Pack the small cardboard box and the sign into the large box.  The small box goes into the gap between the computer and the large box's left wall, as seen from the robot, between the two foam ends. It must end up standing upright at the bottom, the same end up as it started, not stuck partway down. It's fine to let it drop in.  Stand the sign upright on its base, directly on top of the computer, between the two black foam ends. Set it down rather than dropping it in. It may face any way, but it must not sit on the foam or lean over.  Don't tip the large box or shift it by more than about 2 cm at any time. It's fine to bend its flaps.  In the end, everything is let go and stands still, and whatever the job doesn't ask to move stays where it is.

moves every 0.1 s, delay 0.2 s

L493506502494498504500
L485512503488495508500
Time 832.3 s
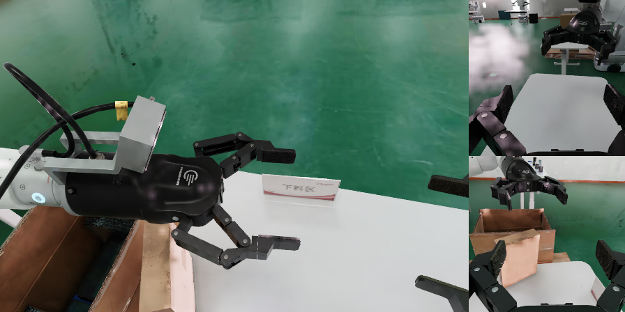C550 R532566281412514545545493589098e613563186 L511563287599508490490503401097e392565250

L481514504487494510500
L481514504487494510500
L481514504487495510500
L481514504487495511500
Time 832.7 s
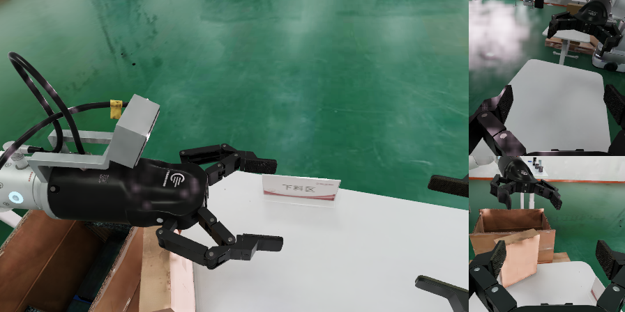C550 R532566281412514545545493589098e613563186 L505568289598519495498483402097e388559247

L480515505487494512500e488473498
L480515505488494513500e490474499
L480513505487494513500
L481515504488494513500
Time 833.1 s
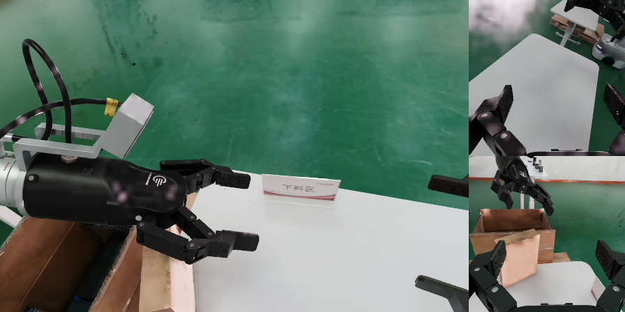C550 R532566281412514545545493589098e613563186 L497574291594534497510463408097e384551247

L481515504489493513500
L481515504489493513500
L481514504489493514500
L481514504489493514500e504481511
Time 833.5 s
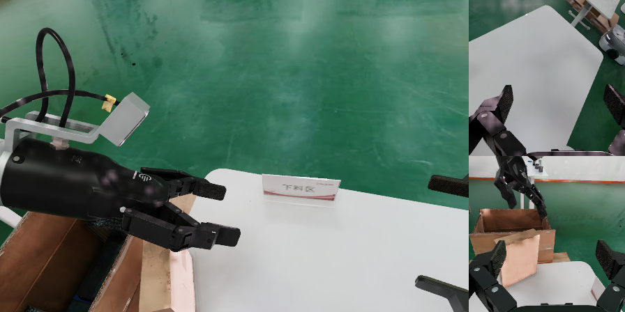C550 R532566281412514545545493589098e613563186 L490579292587550498527450418097e383544249

L482513504491493514500e504480511
L482514505490492514500
L483513504491492514500
L483513504491492514500
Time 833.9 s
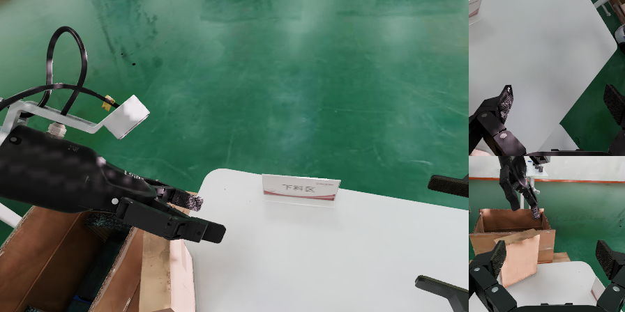C550 R532566281412514545545493589098e613563186 L483585293576565498547444431097e385537253

L482513504492491514500e508479511
L482514504492491514500e507475509
L482513505493490514500
L483512505493489514500
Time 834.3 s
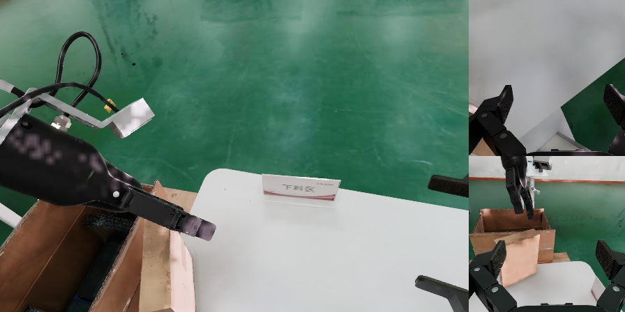C550 R532566281412514545545493589098e613563186 L476591294562579497566447447097e389530258

L482512504493490515500
L482513504493490515500
L482512505494489514500
L481512505494488514500
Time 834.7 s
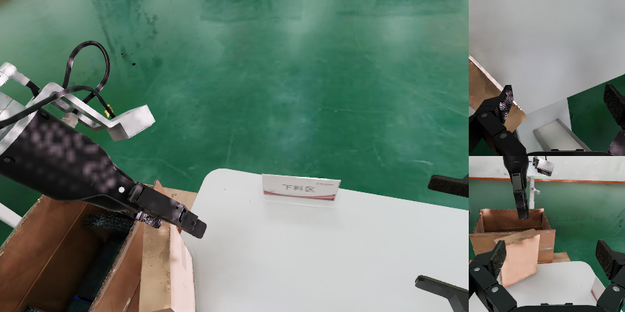C550 R532566281412514545545493589098e613563186 L468596296545589496583457465097e393521262

L481512505494488514500
L481513505495488513500
L481513505494488513500
L481513505494488513500
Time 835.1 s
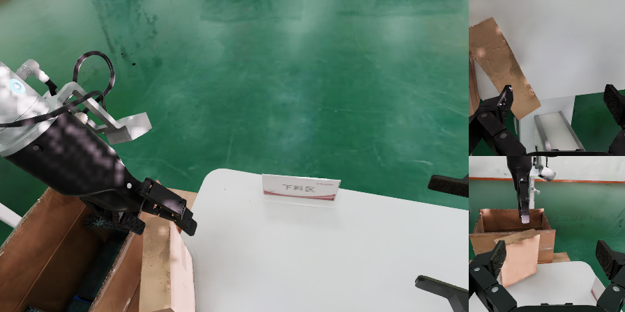C550 R532566281412514545545493589098e613563186 L461601297528596494595471485097e400513267

L483512504494488512500
L485510503495490510500
L488508503496492508500
L495503501497496504500
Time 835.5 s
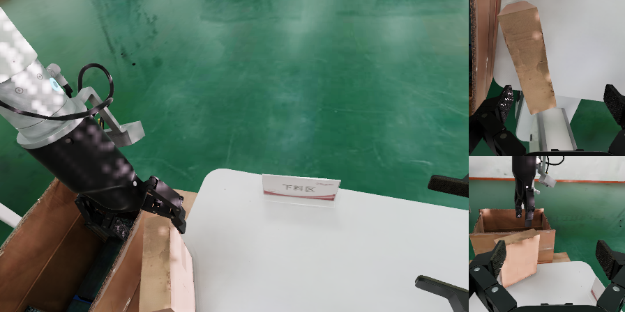C550 R532566281412514545545493589098e613563186 L453606299513598489599487504097e408508271

L496503501497497503500e513488502
L495503501498496504500e513487502
L495503502498495504500
L496503501498496503500
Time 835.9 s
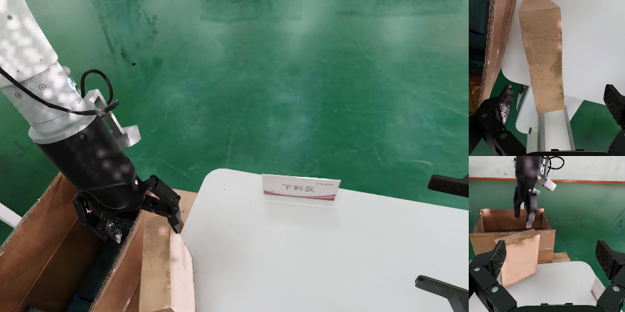C550 R532566281412514545545493589098e613563186 L450608299508599486599494511097e414505273

L494505500497496504500
L494505499497496504500e517492504
L496504499498498503500e512492502
hold
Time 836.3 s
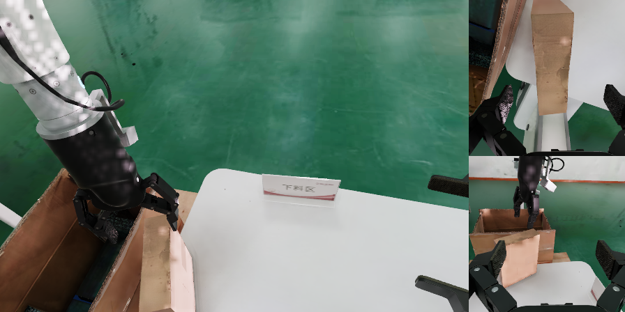C550 R532566281412514545545493589098e613563186 L448610299504598482599499516097e418504274

L502499501
hold
hold
hold
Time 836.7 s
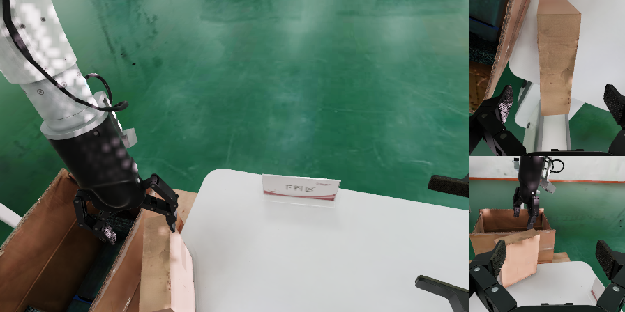C550 R532566281412514545545493589098e613563186 L448610300503598482599500517097e419503275

hold
L502514493
L502526487
L500525488500501500500
L498523495500501500492
L498522498500501500492e499501500
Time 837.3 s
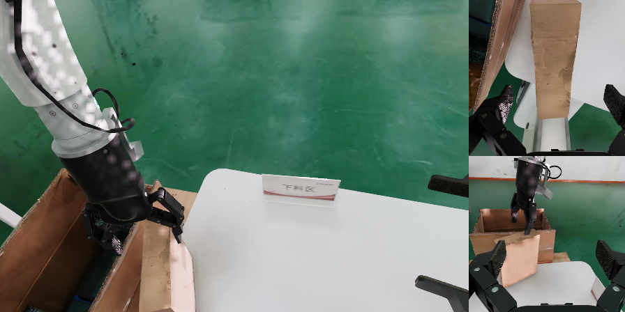C550 R532566281412514545545493589098e613563186 L449617296503598482599500517097e418504274

L497521498500500500494e501500500
L500511499
L501508500500500500491
L499510499500500500491
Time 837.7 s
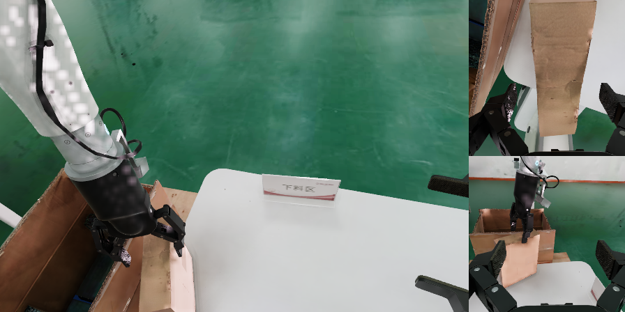C550 R532566281412514545545493589098e613563186 L449624295504598482599499516090e417506275

L499511499500500501493
L498510500
L498509500
L497509500
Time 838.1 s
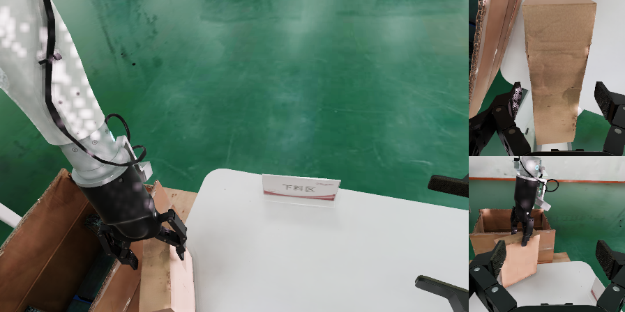C550 R532566281412514545545493589098e613563186 L450627295504598482599499516081e417507275

L497509500
L497506500
L497503500
L498502500
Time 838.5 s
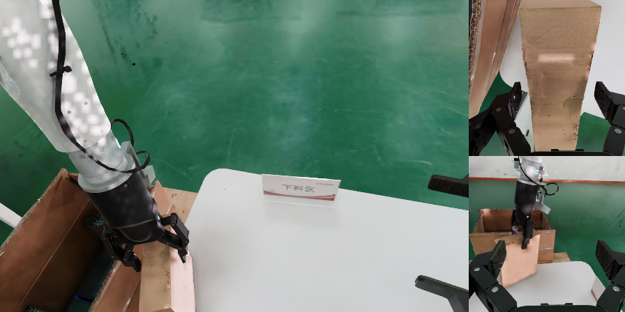C550 R532566281412514545545493589098e613563186 L450630295503598482599500516081e417508276

L498502500
L497502500
L497501500
L497501500
L497501500
L497501500
L497501500
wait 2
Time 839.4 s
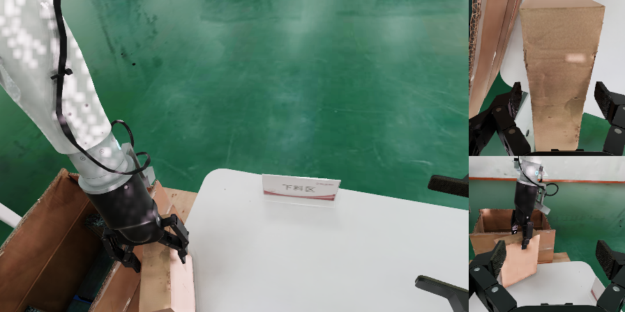C550 R532566281412514545545493589098e613563186 L449630295503598482599500516081e417508276

hold
hold
L500500501500500500460
L500500500500500500460
L500500500500500500460
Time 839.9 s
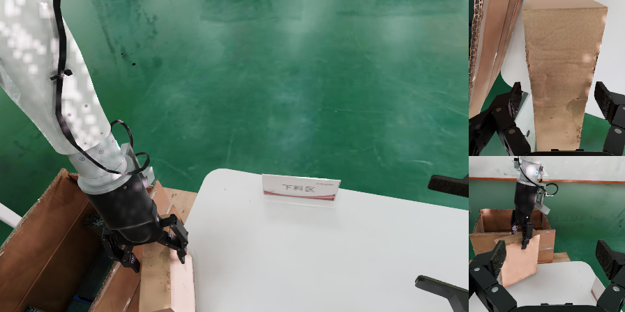C550 R532566281412514545545493589098e613563186 L449630295503598482599500516071e417508276

L500500500500500500460
L501501500500500500460
L501501500500500500460
L501501500500500500460
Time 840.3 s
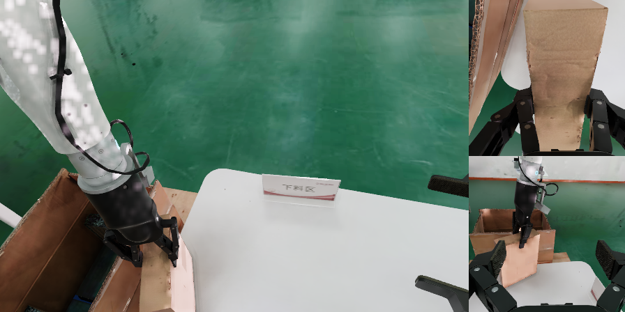C550 R532566281412514545545493589098e613563186 L449630295503598482599500516046e417508276

L501501500500500499460
hold
hold
hold
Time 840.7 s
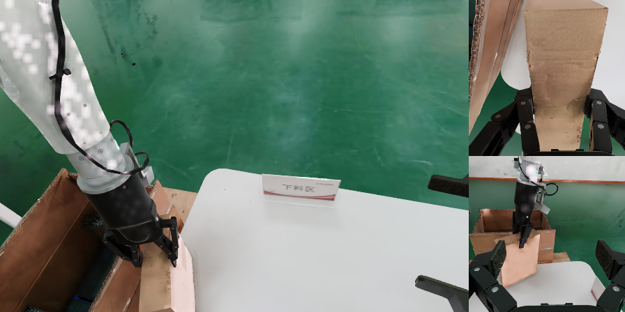C550 R532566281412514545545493589098e613563186 L449630295503598482599500516046e417508275

hold
L506479500500501500490
L511458500500503500490
L515456503501510499490
L515467503501517499490
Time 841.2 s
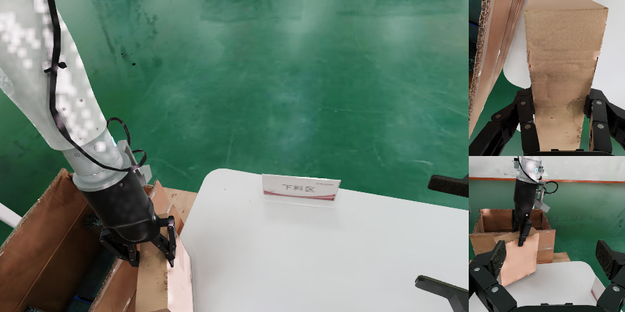C550 R532566281412514545545493589098e613563186 L449623295502598482599501515046e418506275

L512473502500519500490
L513473503500520499490
L512473503501519499490e522478496
L511473502501519499490e521476494
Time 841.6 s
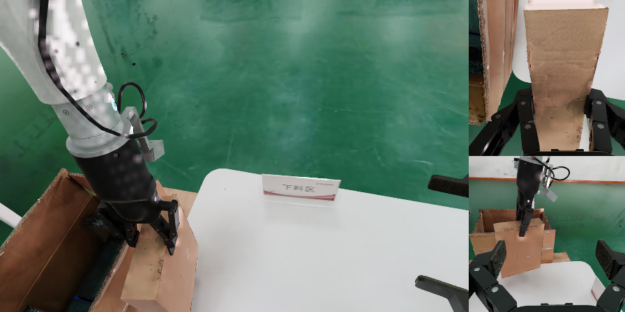C550 R532566281412514545545493589098e613563186 L454611296498598483599500488046e425498275

L510472503502519500490
L509474502502519500490
L506474501502519499490
L504474503503519499490
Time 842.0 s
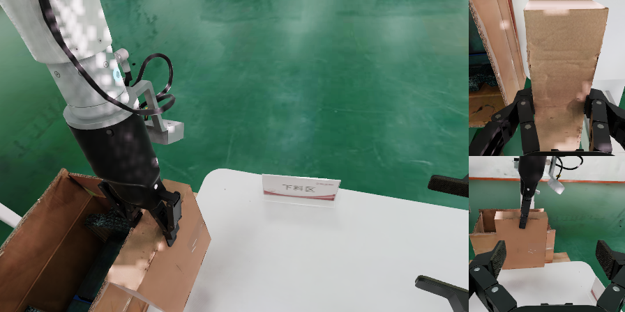C550 R532566281412514545545493589098e613563186 L457601297494599485592500460046e431491273

L501476503503519500490e508478487
L500478502503520500490e507477485
L500479501503519500490
L499479502503519500490
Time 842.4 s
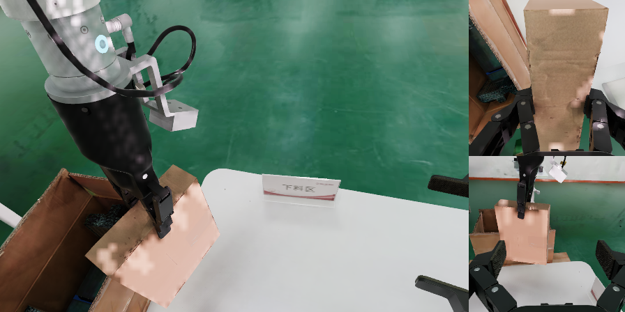C550 R532566281412514545545493589098e613563186 L457592298491599491577501436046e433485269

L497479502503520500490
L496479503503520500490
L495480504503519500490e498484484
L494480506503519500490e499483484
